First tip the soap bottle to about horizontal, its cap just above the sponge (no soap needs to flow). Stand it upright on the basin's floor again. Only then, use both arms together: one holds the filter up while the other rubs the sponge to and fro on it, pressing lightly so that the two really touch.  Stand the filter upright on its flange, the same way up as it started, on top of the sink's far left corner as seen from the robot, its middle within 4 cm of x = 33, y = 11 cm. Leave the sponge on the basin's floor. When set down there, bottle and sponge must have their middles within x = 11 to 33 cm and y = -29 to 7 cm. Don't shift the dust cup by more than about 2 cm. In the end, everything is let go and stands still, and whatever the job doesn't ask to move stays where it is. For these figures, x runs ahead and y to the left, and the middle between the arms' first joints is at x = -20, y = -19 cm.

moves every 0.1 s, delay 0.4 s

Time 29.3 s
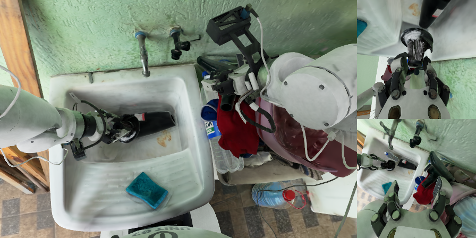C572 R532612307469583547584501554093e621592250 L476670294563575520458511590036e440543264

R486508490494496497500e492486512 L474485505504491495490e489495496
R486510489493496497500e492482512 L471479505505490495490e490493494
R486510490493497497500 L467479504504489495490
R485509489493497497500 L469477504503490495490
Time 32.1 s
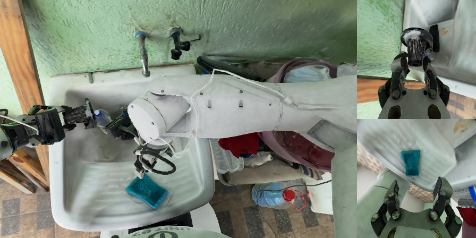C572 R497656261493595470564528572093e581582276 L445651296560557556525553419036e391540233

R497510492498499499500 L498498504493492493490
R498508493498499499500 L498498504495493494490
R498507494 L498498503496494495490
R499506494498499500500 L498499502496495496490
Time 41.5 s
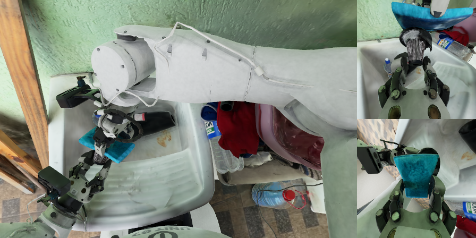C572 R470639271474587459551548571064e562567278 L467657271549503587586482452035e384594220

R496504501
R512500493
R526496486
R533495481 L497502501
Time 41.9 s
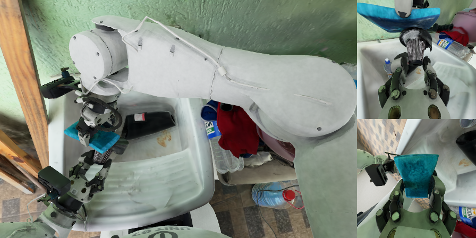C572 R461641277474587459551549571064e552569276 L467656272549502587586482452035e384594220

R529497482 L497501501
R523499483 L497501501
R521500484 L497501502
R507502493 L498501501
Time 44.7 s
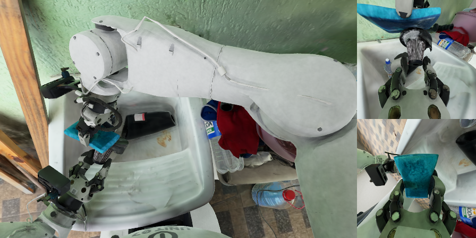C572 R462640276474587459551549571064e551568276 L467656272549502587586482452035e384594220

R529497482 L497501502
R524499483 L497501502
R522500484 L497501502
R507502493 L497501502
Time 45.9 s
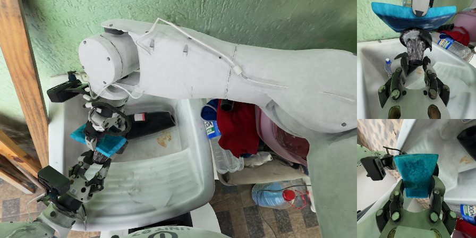C572 R465640274474587459551548571064e556567277 L467657272549502587586482452035e384594220

R507485507
R507487507
R503495503 L498502500
L498502500
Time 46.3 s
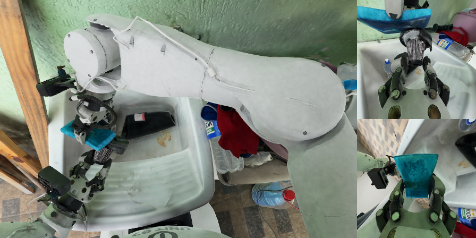C572 R459641277474587459551548571064e548569275 L467656272549502587586481452035e384594220

L499502500
hold
hold
hold
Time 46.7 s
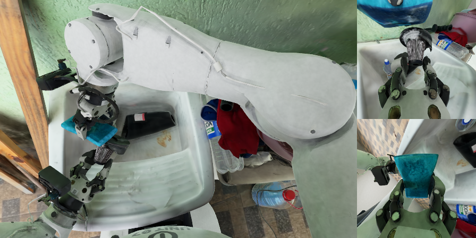C572 R461637279474588459551548571064e550567276 L467656272549502587586481452035e384594220

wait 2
R515495502 L495500503498502504490
R529491504 L489500506497504508490
R535488508 L485496508497504510490
R523492504 L490496506498502506490
R524500504503496500490 L489496507498503507490
R530506504505491499490 L487498507496505510490
R532507506505491498490 L484496509497504510490
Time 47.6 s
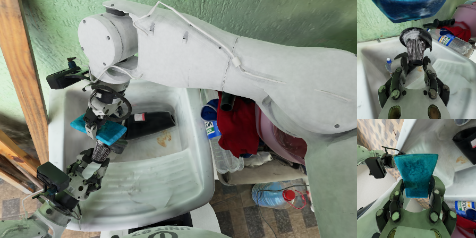C572 R468635280474587459551548571064e556565277 L465657273552509585585486449035e382589219

R530512505507488498490 L483495511497505512490
R530518505509485498490e509488498 L480496512495506515490
R528522505509484498490e506489498 L479493515495506515490
R527523506510483497490 L481492515496507515490
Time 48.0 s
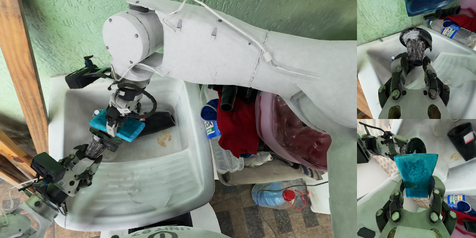C572 R479635282478589461546545577064e565562277 L460657275555520581583494445035e378580214

R526523505510483498490 L484492515496507516490
R525523504509484498490 L485491516496506516490
R524526505509484498490 L489490516496507515490
R523529505509484498490 L491491515496507515490
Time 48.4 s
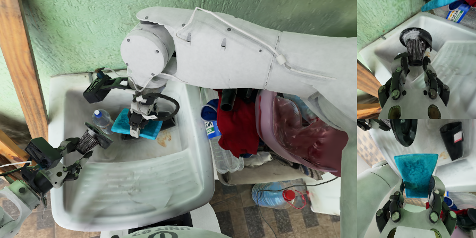C572 R491643283488594469528533590064e569559277 L453658278557539572577505436035e375571204

R515519501505490498490 L495492511499504509490
R512522501504492498490 L497493510499504507490
R512529504506489499490 L496497508496505510490
R513531501505490498490 L496494510497505510490
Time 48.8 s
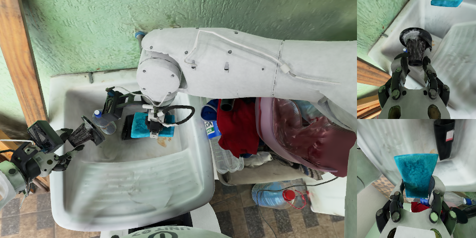C572 R502653286496598481506519598064e571559277 L448657282553558562567516428035e375568196

R510532500504492499490 L498493510498505510490
R507535502504492499490 L498494510497506512490
R506531500502493498490e498522502 L499494509497505510490
R504531501502494499490e497525502 L498494510497505510490
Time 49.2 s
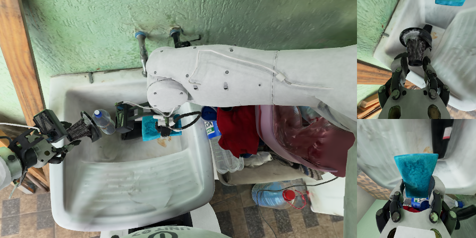C572 R508663288500599489492511599064e572561277 L446656285548567556560521423035e375567198

R502535503502495500490 L496496510496506512490
R503530501501496499490 L498494511497505510490
R501530501502496499490 L498494511497505510490e503502517
R501534503503496500490 L497495511496506512490e504502521
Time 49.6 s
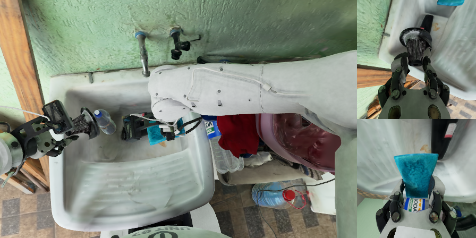C572 R511675289503600495482505598064e571567278 L444655288541577549551525418035e375566203

R502529501501497499490 L499497509497505509490
R502530501501497499490 L498497510496505510490
R501534503503495500490e494527496 L495497512495506514490
R503526500501497499490e497522497 L498495511498505510490
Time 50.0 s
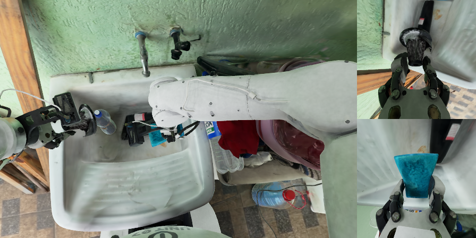C572 R511687291503600499476502597064e568575278 L443654292531586541540528412035e376565211

R501525498500498499490 L499496511497505510490
R499529503502497500490 L496497512495506514490
R501535499501497500490 L498495518495508516490
R502533499 L498496518495508516490
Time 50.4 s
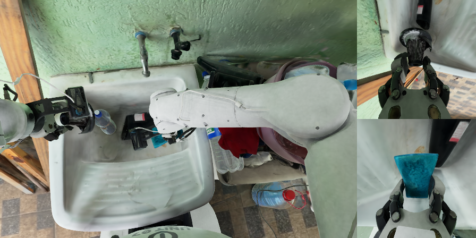C572 R513699292504600502470499596064e565583277 L442654295519592533529527408035e379563221

R502531499 L498498520495508516490
R501530498 L497499519494507516490
R501529497 L497500519494507516490e528500533
R501529497 L497500520494508516490e530501531
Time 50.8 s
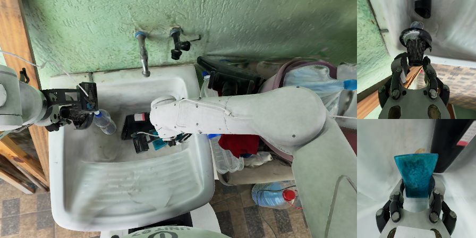C572 R513709293504600504468498595064e563590276 L440653298506596526517525405035e384561231

R501518498e496518491 L498501520494507516490
R500507498e500509496 L496501521495507516490
L492503521494507516490
L489505521494507516490e540494524
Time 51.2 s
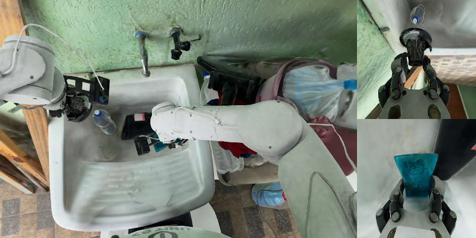C572 R513722293504600504468498595064e559599272 L439653306483597517499517401035e396559247

L492504514497504510490e531489516
L490501512499503507490
L488501511498502506490
L490503510498502505490
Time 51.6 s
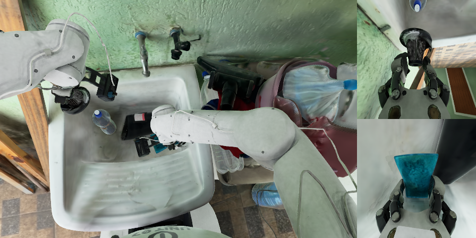C572 R513725293504600504467498595064e558603270 L437654313466593512487508401035e408559257

L492504508499502505490e516496506
L493503507499501504490e516493506
L493500507499501504490
L493500506499501503490
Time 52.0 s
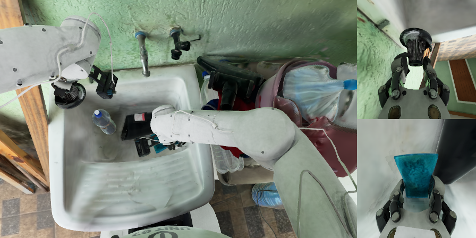C572 R513725293504600504468498595064e558603270 L433656318455589510481501402035e418557262

L495501505499501503490
L495502505500501503490
L496501504e509496502
L497501502e507495502
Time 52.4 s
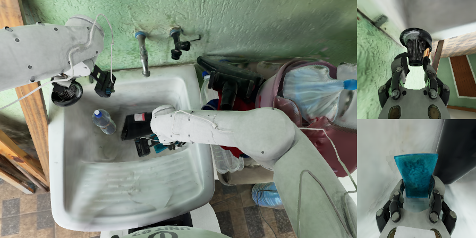C572 R514725293504600504468498595063e558603270 L431657321451587509479499402035e423557264

L497497502
L498498501
hold
hold
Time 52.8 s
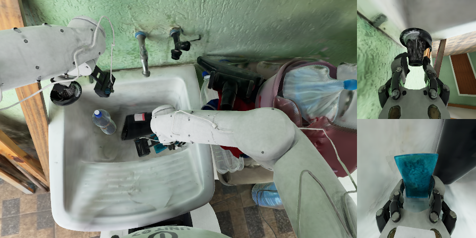C572 R513725293504600504467498595063e558603270 L430658322449586509478497402035e426557265

hold
R500512499 L496502502
R501523497 L493504504
R502518496 L494504503
R502517497 L495504502
R500518499 L495505503e506499502
